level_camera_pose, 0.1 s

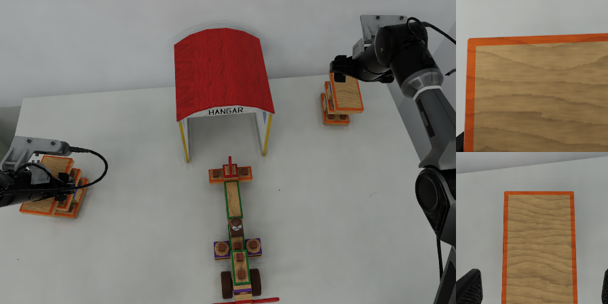R 282 598 547, 2 88 48, 100 0 -3, 74. L -367 691 329, 5 87 49, 99 0 -11, 63. Camera 772, 0 86 51, 100 0 0
R571650387502588548600500497074 L408673332505587549599500489063

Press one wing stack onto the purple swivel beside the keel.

R571650387502588548600500497075 L409670332506587549599500488023
